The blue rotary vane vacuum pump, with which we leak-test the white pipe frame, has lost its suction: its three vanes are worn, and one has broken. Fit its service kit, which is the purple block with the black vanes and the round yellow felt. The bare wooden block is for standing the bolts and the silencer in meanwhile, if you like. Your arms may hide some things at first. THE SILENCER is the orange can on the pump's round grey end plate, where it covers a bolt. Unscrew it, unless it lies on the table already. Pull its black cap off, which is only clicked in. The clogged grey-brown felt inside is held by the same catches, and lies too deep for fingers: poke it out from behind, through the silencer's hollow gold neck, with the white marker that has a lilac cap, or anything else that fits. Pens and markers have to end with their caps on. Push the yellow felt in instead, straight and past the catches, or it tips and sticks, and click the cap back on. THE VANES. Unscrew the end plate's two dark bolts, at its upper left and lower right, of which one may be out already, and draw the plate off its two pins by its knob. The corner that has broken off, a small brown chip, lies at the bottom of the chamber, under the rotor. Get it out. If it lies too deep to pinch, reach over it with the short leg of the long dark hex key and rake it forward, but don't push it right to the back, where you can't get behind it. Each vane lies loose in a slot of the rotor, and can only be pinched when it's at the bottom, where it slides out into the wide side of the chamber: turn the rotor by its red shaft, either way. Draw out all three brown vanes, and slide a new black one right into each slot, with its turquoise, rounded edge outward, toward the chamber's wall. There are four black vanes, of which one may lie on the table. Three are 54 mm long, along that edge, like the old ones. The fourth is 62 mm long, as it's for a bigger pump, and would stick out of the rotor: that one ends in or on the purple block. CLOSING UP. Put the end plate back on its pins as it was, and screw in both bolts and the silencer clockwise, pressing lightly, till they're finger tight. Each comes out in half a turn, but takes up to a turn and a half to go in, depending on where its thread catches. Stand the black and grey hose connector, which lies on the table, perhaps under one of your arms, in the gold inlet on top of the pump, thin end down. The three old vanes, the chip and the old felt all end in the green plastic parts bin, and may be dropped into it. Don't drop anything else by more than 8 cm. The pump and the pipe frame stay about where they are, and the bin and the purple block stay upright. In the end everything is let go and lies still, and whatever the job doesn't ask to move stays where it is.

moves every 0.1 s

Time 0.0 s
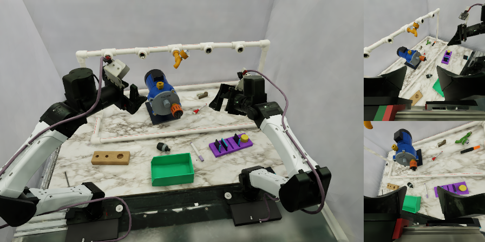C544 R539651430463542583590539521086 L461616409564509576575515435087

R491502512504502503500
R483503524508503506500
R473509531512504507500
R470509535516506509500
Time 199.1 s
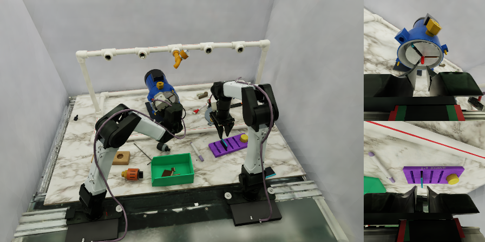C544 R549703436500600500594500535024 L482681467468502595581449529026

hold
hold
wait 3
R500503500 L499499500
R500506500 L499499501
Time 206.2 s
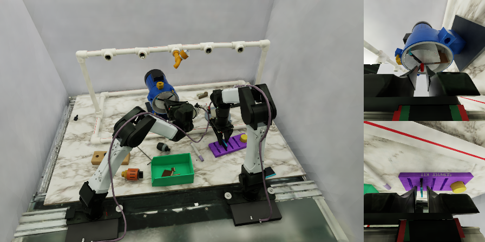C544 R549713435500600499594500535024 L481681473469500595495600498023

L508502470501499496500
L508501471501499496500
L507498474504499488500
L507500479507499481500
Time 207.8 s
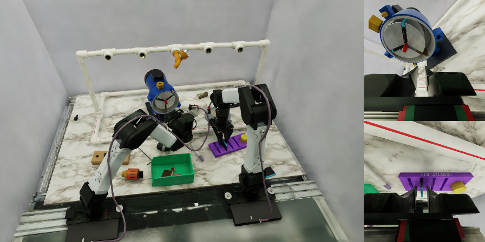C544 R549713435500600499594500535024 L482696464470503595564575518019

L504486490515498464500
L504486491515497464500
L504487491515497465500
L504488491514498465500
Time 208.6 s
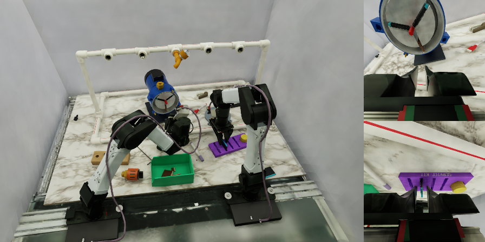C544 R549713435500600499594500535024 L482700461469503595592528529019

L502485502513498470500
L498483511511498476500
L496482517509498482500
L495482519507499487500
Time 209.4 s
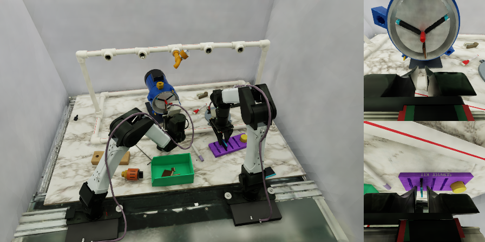C544 R549713435500600499594500535024 L480699467468502595595505532019

L503490513503500496500
L502491513503500496500
L503493511502500497500
L503496508502500497500
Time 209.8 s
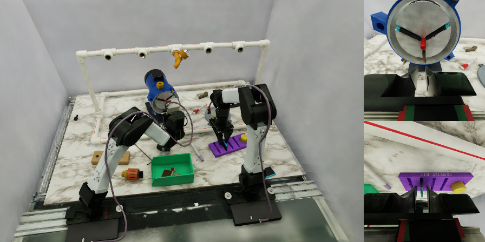C544 R549713435500600499594500535024 L479697470468501595595503532019

L504497505
L505497504
L505496504
L505495504
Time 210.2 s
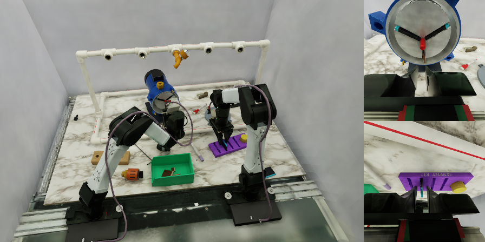C544 R549713435500600499594500535024 L479697471468501595595502532019

L504496503
L502498501
hold
hold
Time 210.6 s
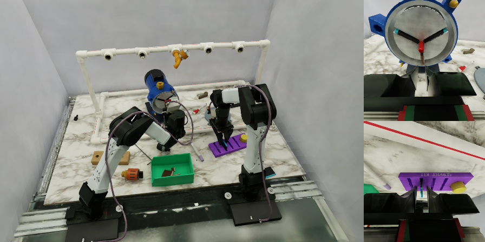C544 R549713435500600499594500535024 L480696471468501595595500532019

hold
hold
hold
R500499500500500501476
R500499500500500500476
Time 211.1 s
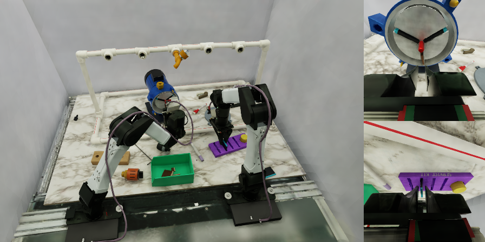C544 R549713435500600499594500535014 L480696471468501595595500532019

R499499500500500501486
R499500500500500500495
R500500500500501500495
R500500500500500500495
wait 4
L499499503500500499500
L499499506500501498500
L499498508501501497500
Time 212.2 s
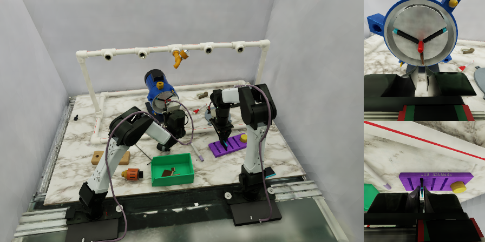C544 R549713435500600499593500535006 L480696472468501595595500532019

L498499507
L498500505
L499501503
L500501502
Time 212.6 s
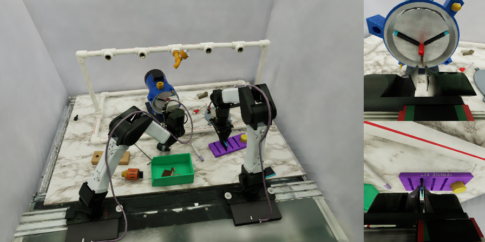C544 R549713435500600499593500535006 L480696473468501595595498532019

L500501502
L500501502
hold
hold
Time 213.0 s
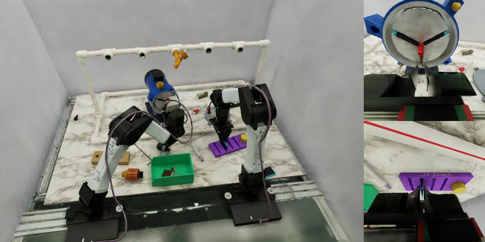C544 R549713435500600499593500535006 L480696473468501595595498532019

hold
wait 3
R500485500 L499500503
R500473500 L498500506
R500470500 L498500506
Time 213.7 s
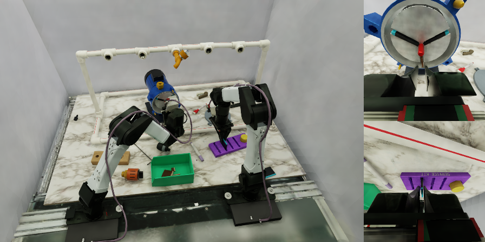C544 R548712436500600500593500535006 L480696474469501595595498531019

R501468497 L498500506
R502469493 L499499504
R502468493 L501499503
R502468494 L501499503
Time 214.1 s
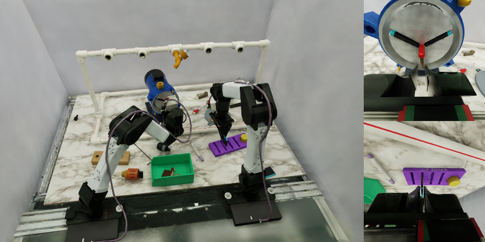C544 R548705437500600499593500535006 L479697475468501595595497532019

R502471494 L500499503
R502475493 L500499503
R502478493 L500499503
R502479494 L500499503
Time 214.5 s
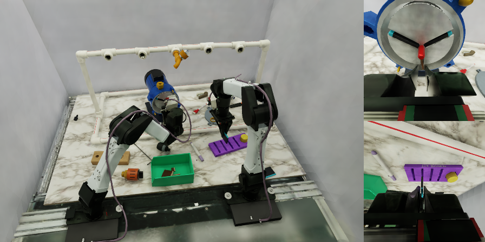C544 R548701437500600498593501535006 L479697476469501595595497531019

R502479495 L500499502
R501478495 L500499502
R501481495 L500499502
R501484495
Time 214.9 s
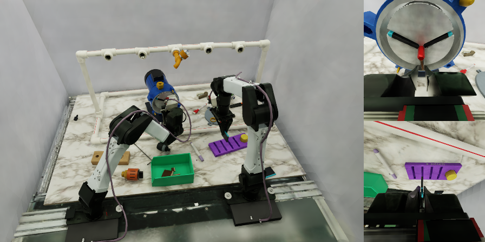C544 R548698436500600498593501535006 L479697476469501595595497531019

R501487495
R501488496
R501488497
R501489497
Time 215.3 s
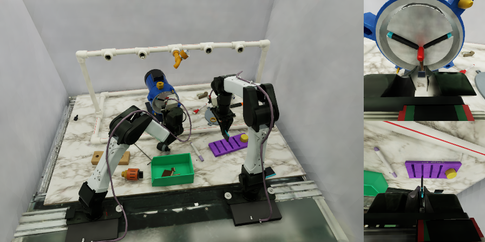C544 R549697436500600498593501536006 L479697476469501595595497531019

R501492499
R500497499
hold
R500502500
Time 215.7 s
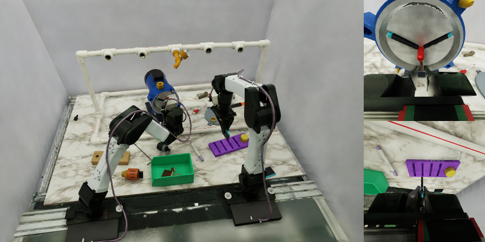C544 R549694435500600500593500536006 L479697476469501595595497531019

R500502500
R500502500
R500502500
R500502500
R500502500
R500502500
R500502500
R500502500
R500502500
R500502500
R500502500
R500502500
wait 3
L500499499500500500481
L500499499500500500481
L500499499500500500490
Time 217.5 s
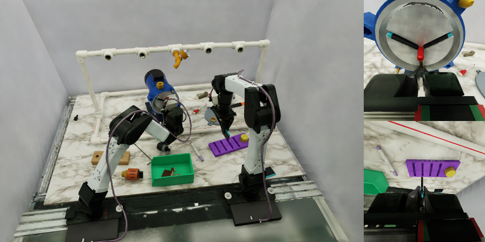C544 R549694435500600500593500536006 L479697476469501595595497531005

L500499500500500500495
L500500499500500500495
L500500499500500500495
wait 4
L504500488
L508500477
L510500466
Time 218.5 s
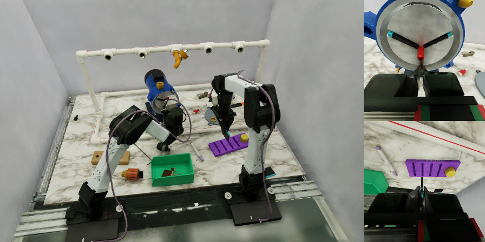C544 R549694435500600499593500536006 L479697475469501595595496531005

L512501458
L513500454
L512500454498499501495
L510498452497502501495
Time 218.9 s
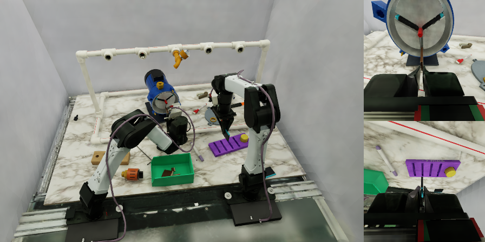C544 R549694435500600499593500536006 L484701463470502595595501530006

L508487451497504498495
L502479462499502496495
L499475463499503495495
L497480461497505496495
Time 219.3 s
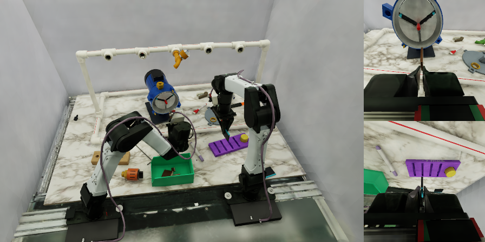C544 R549694435500600499593500536006 L487698452476505597597501524005

L496488452493508498495
L498489463495507498495
L501489464494508497495
L500492462492509498495
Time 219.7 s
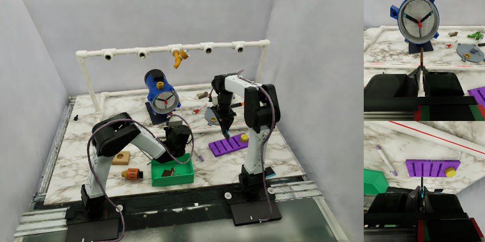C544 R549694435500600499593500536006 L487694440485512598599501515006

L498495453490511499495
L499494462492508499495
L499494462492508499495
L497498461490508500495
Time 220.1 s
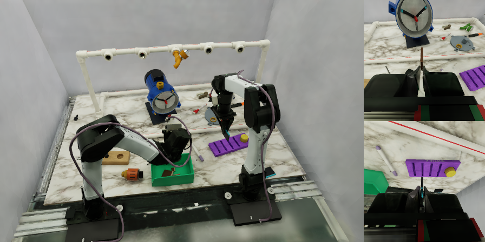C544 R549694435500600499593500536006 L488691430494519598600500506006

L495499452488510501495
L496497461491508500495
L495497461491508500495
L493501460490508502495
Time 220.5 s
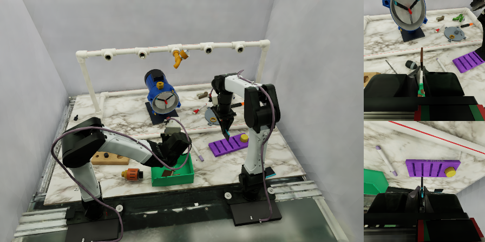C544 R549694435500600499593500536006 L490689417505529596600499495006

L492502453488509503495
L493499462491507502495
L492498463491506502495
L492498465491506502495
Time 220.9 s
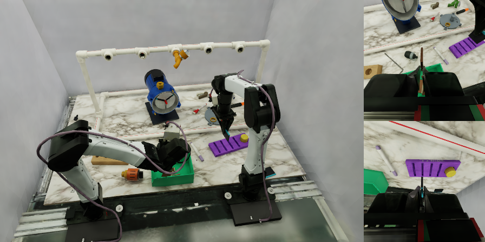C544 R549694435500600499593500536006 L489689405513539591599501485006

L494496463491507502495
L498490465492507500495
L498489477495503499495
L498494485497501498495
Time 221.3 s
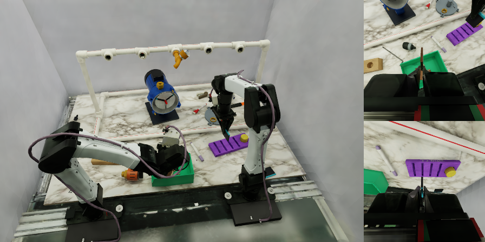C544 R549694435500600499593500536006 L489690396519547586597502478006

L498499488498501499495
L499501489
L499502490499501498495
L498502492
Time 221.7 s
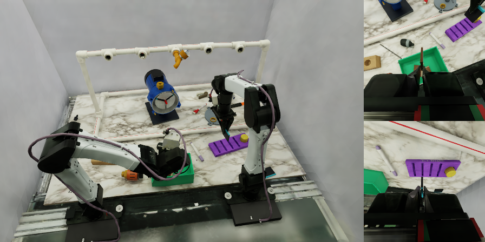C544 R549694435500600499593500536006 L489691393521549584597501476006

L497504493499500499495
L496506492
L495508492499501501495
L494506494
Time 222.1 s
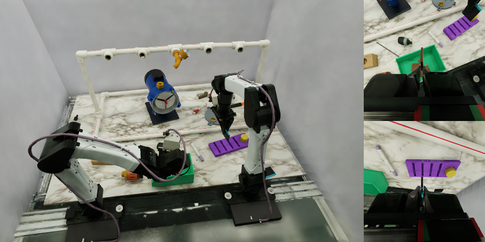C544 R549694435500600499593500536006 L490691391523551583597498475006

L493506496
L493504498
L493503498
L493503498
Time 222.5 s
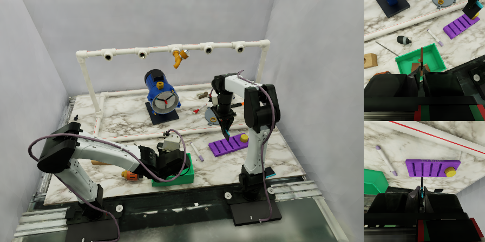C544 R549694435500600499593500536006 L490692390523552583597498474006

L493503498
L493502499
L495499501
L497497502
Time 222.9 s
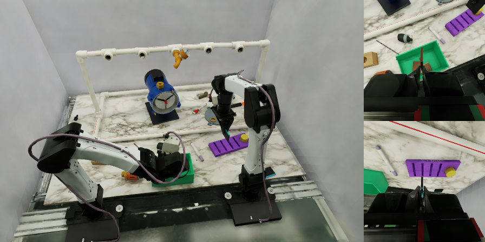C544 R549694435500600499593500536006 L489694390522553582596500474006

L499495502502499499495
L499496502
L499497502
L499498502
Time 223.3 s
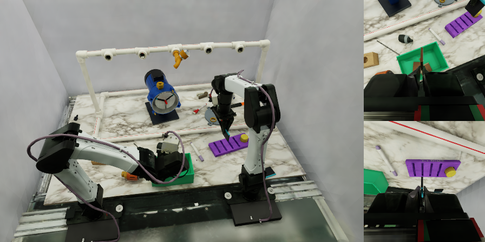C544 R549694435500600499593500536006 L489693390522552583597500474006

hold
hold
hold
hold
R492498501499503505495 L501508500
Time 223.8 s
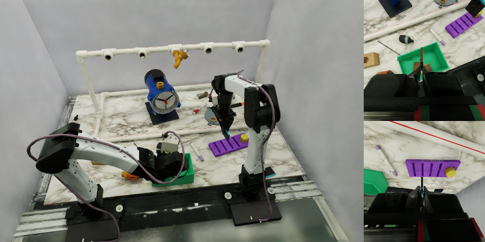C544 R549694435500600499593500536006 L488693390522551583597500475006

R483497502499505510495 L501517500
R471495503498508517495 L502522500
R462492506497510522495 L504522500
R455489508497512526495 L507519501
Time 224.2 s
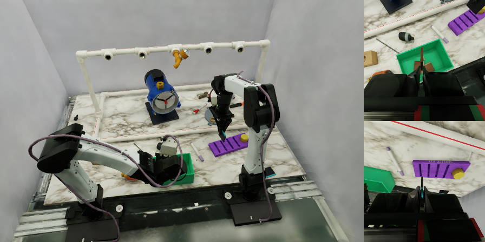C544 R543695434489599496594512531006 L487698390521551583597501475006

R451486511497513528495 L507516501
R449484511498514530495 L507511501
R448482513498514531495 L506508500
R447482514499514531495 L505506500500500499522
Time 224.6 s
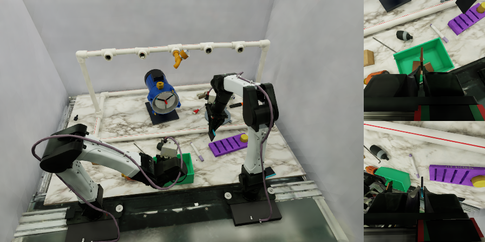C544 R532693435467594494592534519006 L488700390522551583597499475006

R447482514498513531495 L504506500500500500522
R447483513498513532495 L503507500500500501519
R447483510497513532495 L503508499
R446483509496513532495 L502507499
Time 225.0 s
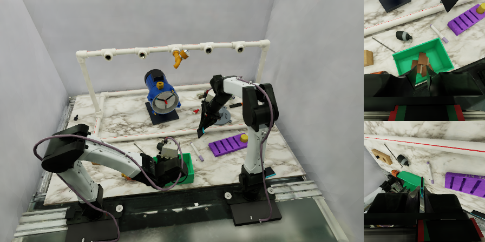C544 R520692437446584497584554506006 L488701390522550584597500475026

R446478510497512533495 L502504499
R446474513499512534495
R447471514500512534495
R447466514501512535495
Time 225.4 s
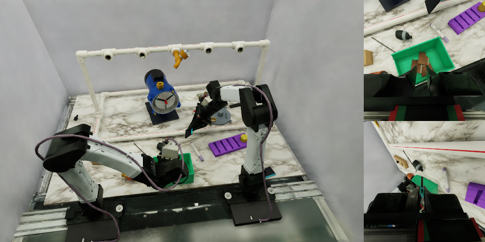C544 R507694438428570501569571490006 L488701390522550584597500475026

R447461515503511535495
R450456516504511535495 L500485500500500499500
R453453517506510534495 L500470501499500498500
R462453516507507530495 L500465501
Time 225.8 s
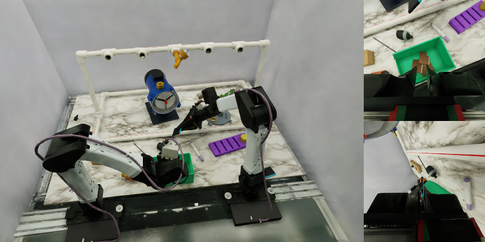C544 R496694439417555508552583480006 L488701390521551584597502475026

R462452515507507530495 L497456505499497489500
R460452515506508532495 L491457510498494483500
R456456512505509533495 L485467513496492478500
R455460511503509534495 L483476516495490476500
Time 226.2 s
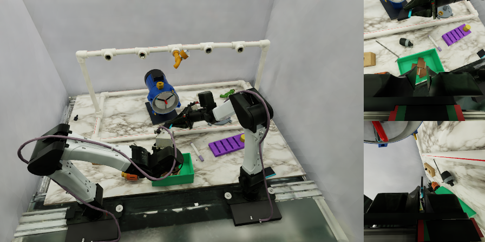C544 R486689441408535517531592476006 L488688392525547585597487479026

R457461513503510533495 L482488514494491476500
R460457515504512534495 L486493513494492475500
R473456514507510528495 L489492513494493472500
R486458511508507521495 L491487513495493470500
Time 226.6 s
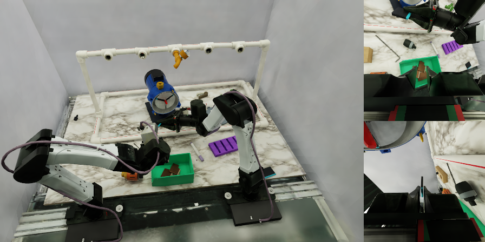C544 R472688443404514525506595469006 L480685398525545586593463493026

R497460509509505515495 L493485513496493469500
R501466508509503511495 L494484513496493469500
R501473505508502509495 L494485513496493469500
R501476504507501507495 L493486514496493469500
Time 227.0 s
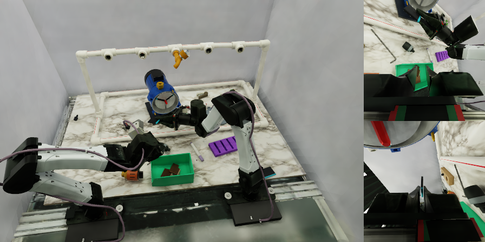C544 R471684444404507528499596471006 L476682403527540588580439504026

R501479503507501506495 L493485513496494469500
R501483502506500505495 L494485513496494469500
R501486502505500503495 L494484513497495469500
R501490502503500502495 L494484512497495469500
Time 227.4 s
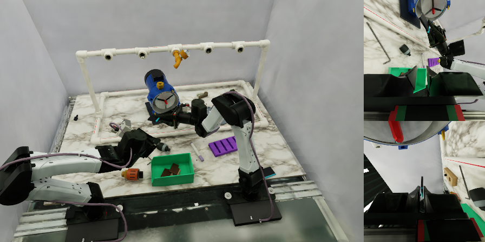C544 R471681444404503529495597475006 L471680408527536589560421514026

R501493502 L494484512497495469500
R500494501 L494482512498495469500
R500495500 L494482512498495469500
R499495500 L493482512498495469500
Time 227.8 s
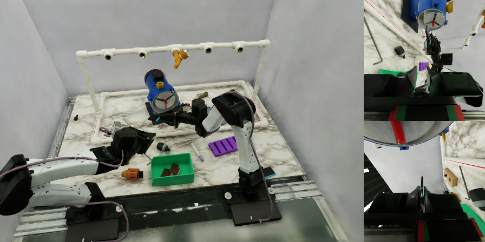C544 R471681445404502529495597475006 L467677412526532591539410521026

R499495500 L495483518498495469500
R500495500 L498484522499496470500
R499497500 L502487518500498477500
L507492515501501484500
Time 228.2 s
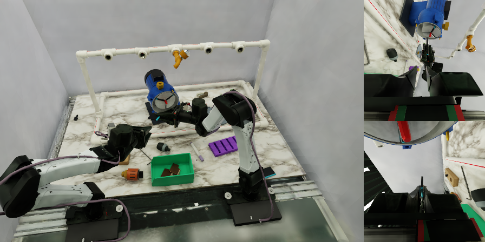C544 R471679445404501529494597476006 L464675420524529593512404527026

L511492512502504489500
L510494513502504493500
R500502500 L508494512502504495500
R500502500 L509491510503504495500
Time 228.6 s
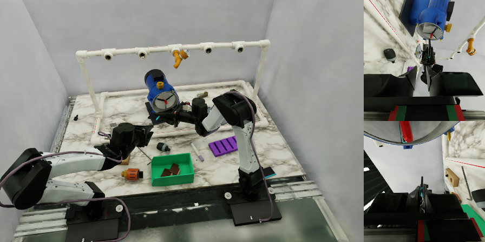C544 R471679445404501529494597477006 L465677423525530592509405528026

R500502500 L509487510504504495500
R500502500 L509486510504504495500
R500502500 L509485511504503495500
R500502500 L509483510505503495500
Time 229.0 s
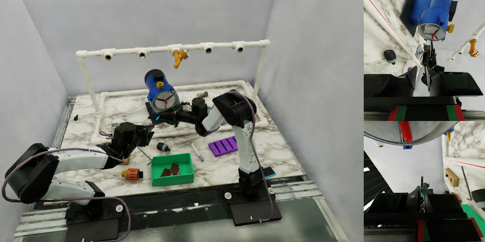C544 R471679445404501529494597476006 L466680425525531592509405530026

L508481508505503495500
L507478507506504495500
L506477506506503495500
L507478505505503495500
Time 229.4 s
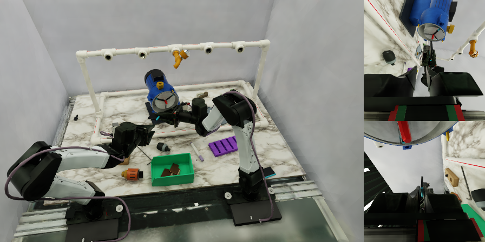C544 R471679445404502529494597476006 L466680426525530592508405529026

L507480504505504496500
L507480504504504496500
L506482503504503496500
L504487502503502498500
